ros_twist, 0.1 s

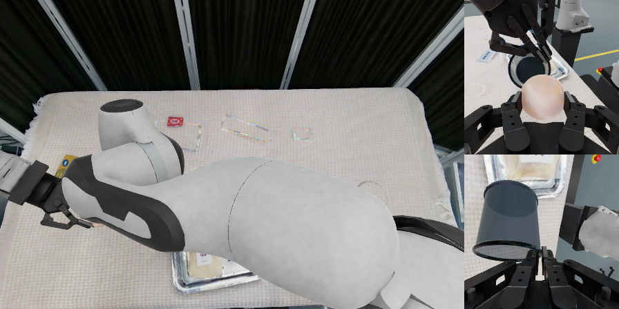R 324 227 180, -49 10 -87, -86 -19 47, 5. L 359 336 184, -27 -81 -52, -95 31 1, 51. Camera 225 2 857, 41 1 -91, 4 -100 1

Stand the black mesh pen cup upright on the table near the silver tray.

right_twist: {linear: {x: -0.008, y: 0.017, z: -0.003}, angular: {x: 0.00, y: 0.00, z: 0.00}}
right_gripper: {position: 0.000}
left_twist: {linear: {x: 0.000, y: 0.000, z: 0.000}, angular: {x: 0.00, y: 0.00, z: 0.00}}
left_gripper: {position: 0.051}
